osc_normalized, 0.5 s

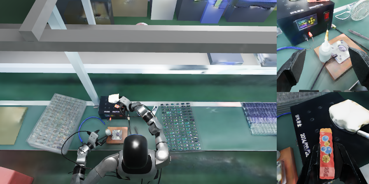R 378 127 134, 26 79 -56, 92 -38 -12, 20. L 179 232 130, 75 -52 -41, -57 -82 2, 69. Camera -96 2 1186, 50 -1 -87, 0 -100 1

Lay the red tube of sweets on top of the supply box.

[0.002, 0.015, -0.058, 0.006, -0.008, 0.010, 0.64, 0.000, 0.000, 0.000, 0.000, 0.000, 0.000, -0.72]
